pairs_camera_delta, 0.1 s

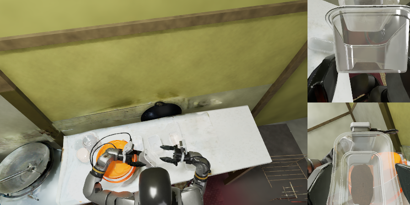R 41 245 904, -98 -18 -8, 3 -52 85, 69. L -47 287 933, 98 18 8, -3 53 -85, 59. Camera 1187, -2 -57 -82

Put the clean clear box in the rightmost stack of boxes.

R: position x=+0 y=-2 z=-1 rotation rx=+0.2 ry=-0.2 rz=+0.4 grip=-3 | L: position x=+0 y=+0 z=+0 rotation rx=+0.1 ry=-0.1 rz=+0.1 grip=-4
